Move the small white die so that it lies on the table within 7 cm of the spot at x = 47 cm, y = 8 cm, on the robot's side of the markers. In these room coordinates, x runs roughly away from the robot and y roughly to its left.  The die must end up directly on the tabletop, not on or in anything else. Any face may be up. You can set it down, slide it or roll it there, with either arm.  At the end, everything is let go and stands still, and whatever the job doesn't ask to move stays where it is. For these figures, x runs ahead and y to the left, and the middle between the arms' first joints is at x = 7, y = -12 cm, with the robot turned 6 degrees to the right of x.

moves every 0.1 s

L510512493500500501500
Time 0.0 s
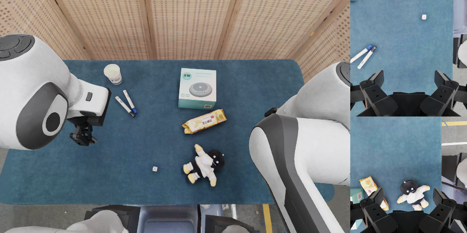C569 R562643279501600497492497400085e550556164 L438643292502600496490496401085e425555177

L521523486501501502500
L536542476501501503490
L548557467502501504490
L554567460502501504485
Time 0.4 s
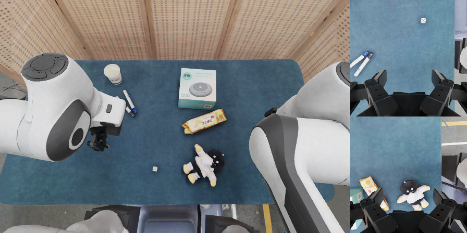C569 R562643279501600497492497400085e550556164 L447653288499600497487497401076e425555177

L553570458502501504494
L549571458502501504488
L547571461502501504493
L544575465501500504488
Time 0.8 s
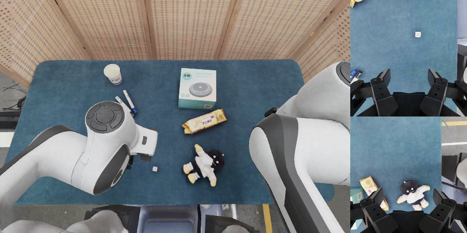C569 R562643279501600497492497400085e550556164 L462672277494600502485501401063e425554180

L543579467500500505494
L536576472498500504491
L531572475497500504500
L522559481496500502495
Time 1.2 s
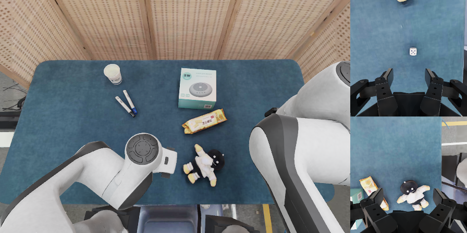C569 R562643279501600497492497400085e550556164 L473691270490599505483503401054e433549195

L514548487497500502500
L507534494497499502500
L504524498
L504515500
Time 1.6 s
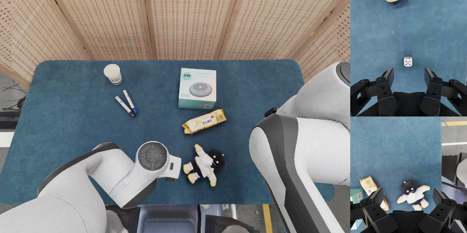C569 R562643279501600497492497400085e550556164 L474700268489599503483501401053e440548209

L504511500
L504508499
L503507498
L503506497
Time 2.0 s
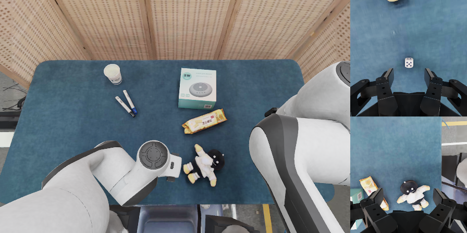C569 R562643279501600497492497400085e550556164 L475701268489599503483501401053e440548211

L503506497
L503506498
L503506498
L503506498
L503506498
L503506498
L503506498
L502504498
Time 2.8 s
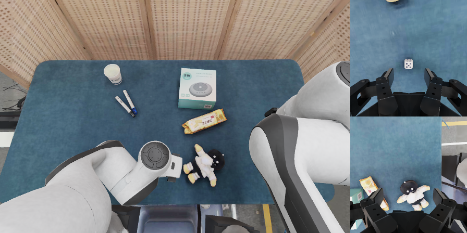C569 R562643279501600497492497400085e550556164 L475702268488599503484501401053e441548213

L501503499
hold
hold
hold
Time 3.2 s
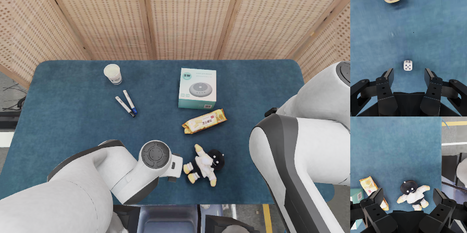C569 R562643279501600497492497400085e550556164 L475703268488599502484500401053e441548214

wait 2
L499507501
L499514503500501500500
L499521502
L500525499
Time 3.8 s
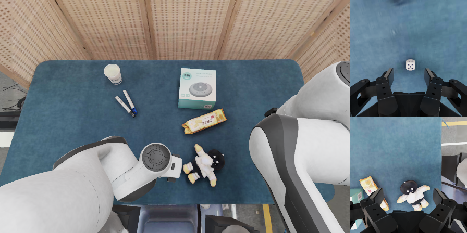C569 R562643279501600497492497400085e550556164 L474705269487599505482502402053e442549219

L502523498497500499500
L504520498497500498500
L504514499
L502510500
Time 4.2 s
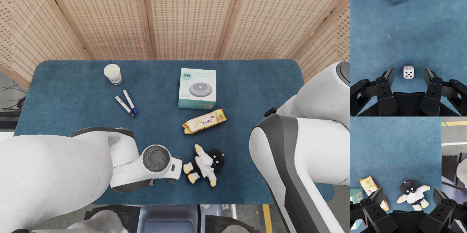C569 R562643279501600497492497400085e550556164 L475711268489599503481501402053e441551232

L499505501499499500460
L498502502499499501460
L497501502500500501460
L497500502500500501462
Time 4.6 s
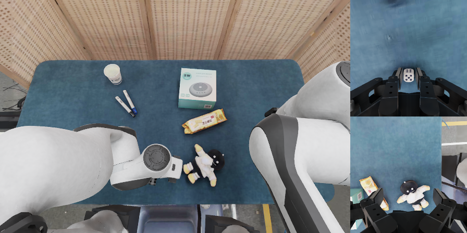C569 R562643279501600497492497400085e550556164 L476712268489599502482500402020e440552234

L496500502500500501476
L496500502500500501484
L496500502500500501484
L496500502500500501484
L496500502
L496500502
L497500501
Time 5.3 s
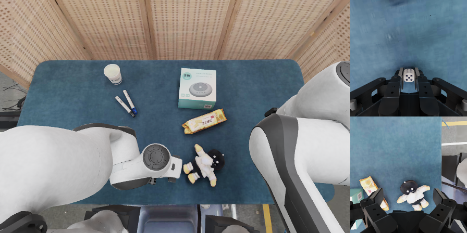C569 R562643279501600497492497400085e550556164 L475712269489599502483500402017e440552235

L498500501
L499493500
L499486499
L499473499
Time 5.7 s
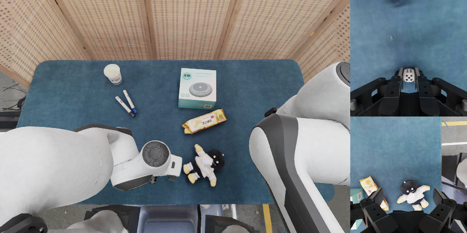C569 R562643279501600497492497400085e550556164 L477711269491600499484498401017e441551232

L496461499502502502490
L491464498504502504490e502489417
L490471497506503504490
L488481498506502503490
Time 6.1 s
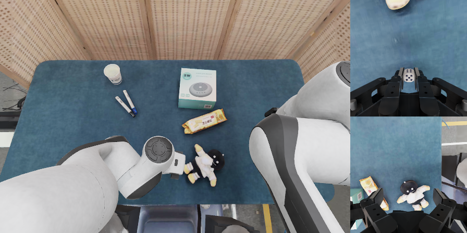C569 R562643279501600497492497400085e550556164 L478704270490599500483499402017e443549219

L487490497503501502490
L488495495
L490497495
L491497496
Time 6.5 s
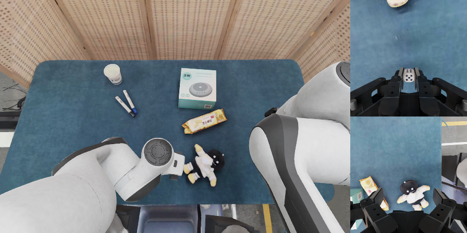C569 R562643279501600497492497400085e550556164 L477703270489599502483500402017e442549216

L491497496
L491497496
L491497496
L491497496
L491497496
L492496497
L494495498
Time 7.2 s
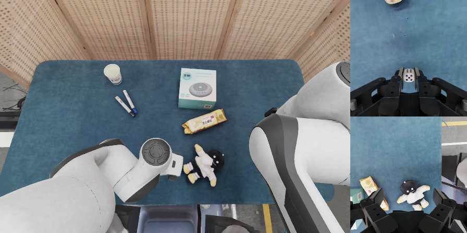C569 R562643279501600497492497400085e550556164 L476703269489599501482499402017e442549215

L497496499
L499497499
L500498499
hold
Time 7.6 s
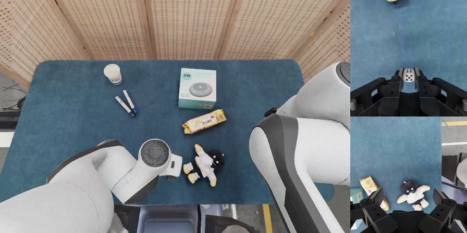C569 R562643279501600497492497400085e550556164 L475702269488599502482500402017e442548213

hold
hold
hold
hold
hold
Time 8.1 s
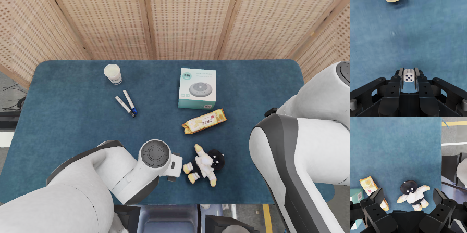C569 R562643279501600497492497400085e550556164 L475702269488599502482500402017e442548212

hold
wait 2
L491499510
L482497520
L466496536
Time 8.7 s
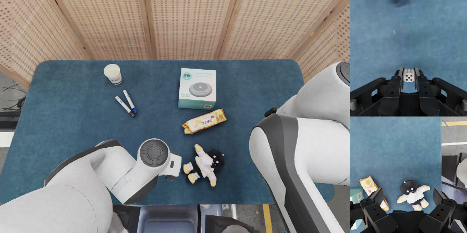C569 R562643279501600497492497400085e550556164 L473701270488599502482500402017e442548212

L452495549
L444496558
L443497562
L446502564
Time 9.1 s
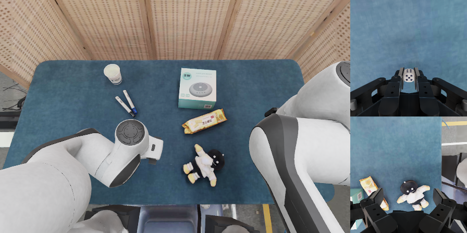C569 R562643279501600497492497400085e550556164 L457699284487599504483501402017e439548216

L449508563
L457519557498500498490
L463529551497500497490
L475536540496500497490
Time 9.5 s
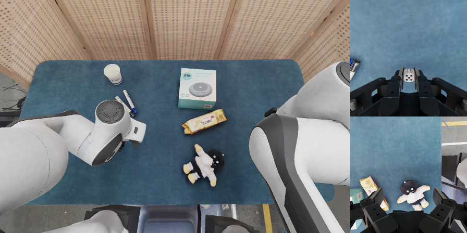C569 R562643279501600497492497400085e550556164 L442699299485599505481502402017e434549226

L484541530497499496490
L493539521497499496490
L498535516498499497490
L499528512499499497490
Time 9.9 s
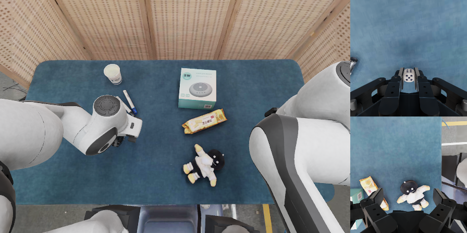C569 R562643279501600497492497400085e550556164 L439707303487599502481500402017e429552239

L499523511
L499518509
L499516508
L499514508
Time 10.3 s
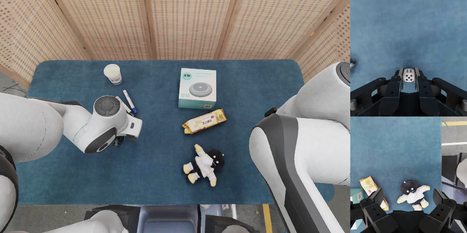C569 R562643279501600497492497400085e550556164 L439709303488599502481500402017e428553242

L499513508
L499513507
L499513507
L499513507
L499513507
L499513507
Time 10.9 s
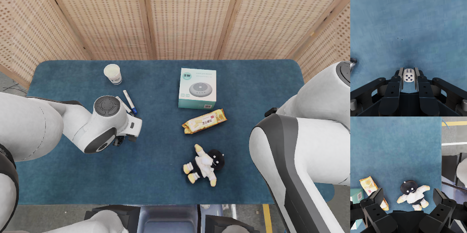C569 R562643279501600497492497400085e550556164 L439709304488599503482501402017e427554243

L500513505
L501512502
L502509500
L502505499
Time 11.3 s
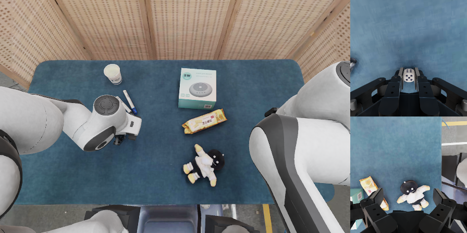C569 R562643279501600497492497400085e550556164 L438712306489599502483500402017e426555246

L502502499
L501501498
L501501498
L501501498
L501501498
L501501498
L500501498
L500501498
L500501498
L500501498
L500501498
L500501498
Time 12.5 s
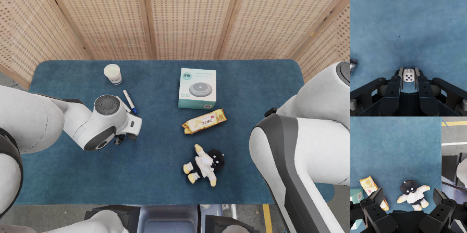C569 R562643279501600497492497400085e550556164 L439712306489599503482500402017e426556247

L500501498
L500501498
L500501498500500500526
L500501498500500500526
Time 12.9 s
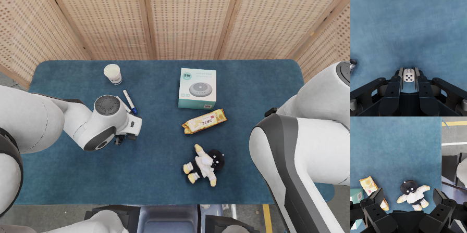C569 R562643279501600497492497400085e550556164 L439712306489599503482501402020e426556247

L500501498499500500526
L500501498499500500519
L500500499500500500507
hold
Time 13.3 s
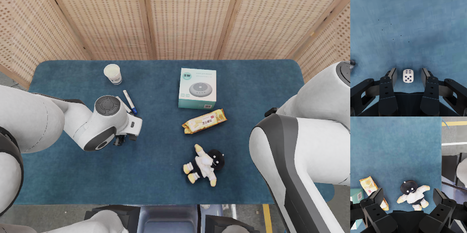C569 R562643279501600497492497400085e550556164 L439712305489599502482500402043e426556247

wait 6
L500488500500500500508
L500477499500500500508
L500458499500500500508
L497442497
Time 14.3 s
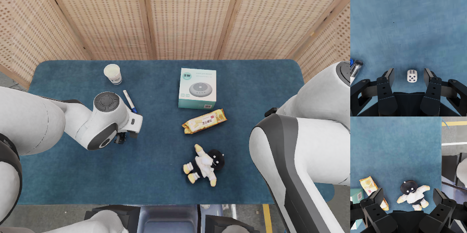C569 R562643279501600497492497400085e550556164 L441708307491600502483500401051e428554243

L493434493
L490433489501501504500
L490446486500501504500
L493460485
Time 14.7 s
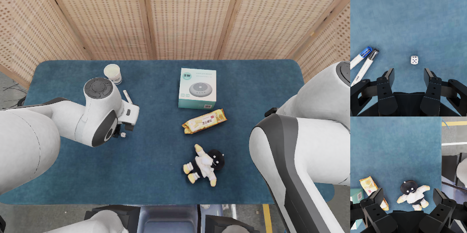C569 R562643279501600497492497400085e550556164 L439691309488599503483501401051e434549226

L497477485
L500490486
L500497487
L500500488
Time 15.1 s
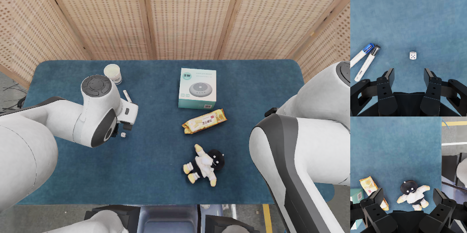C569 R562643279501600497492497400085e550556164 L439687308487599504483501401051e436548220

L500499488
L501499489
L501499489
L501499489
L501499489
L501499490
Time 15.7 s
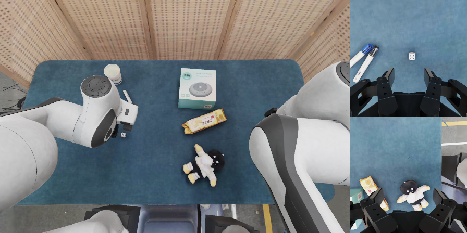C569 R562643279501600497492497400085e550556164 L439688307488599503483500401051e436548220

L500498491
L500497494
L499496495
L499496496
L499496496
L499496496
L499496496
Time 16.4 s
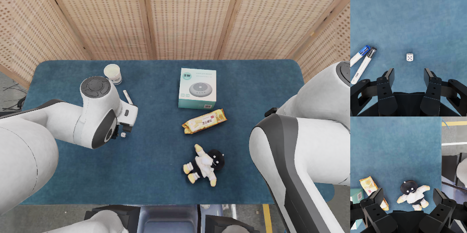C569 R562643279501600497492497400085e550556164 L439688306488599502482500402051e436548219

L499497496
L499497497
L499498498
L499498499
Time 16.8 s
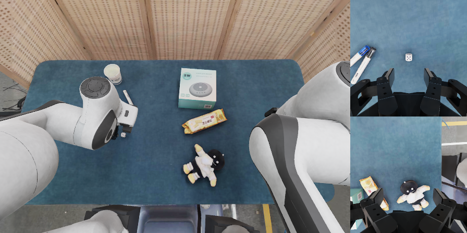C569 R562643279501600497492497400085e550556164 L439687306488599502482500402051e436548218

hold
hold
hold
hold
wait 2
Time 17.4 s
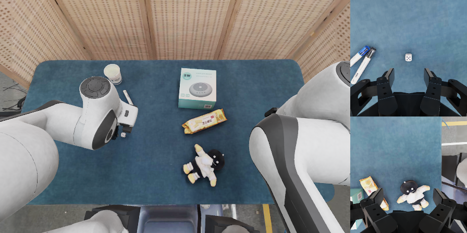C569 R562643279501600497492497400085e550556164 L439687305488599502482500402051e437548217

hold
hold
hold
hold
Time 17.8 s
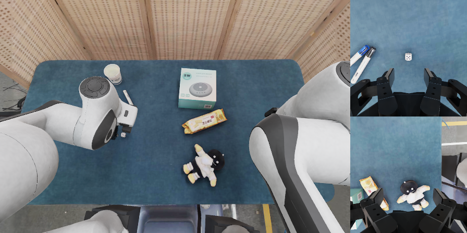C569 R562643279501600497492497400085e550556164 L439687305488599502482500402051e437548217

hold
hold
hold
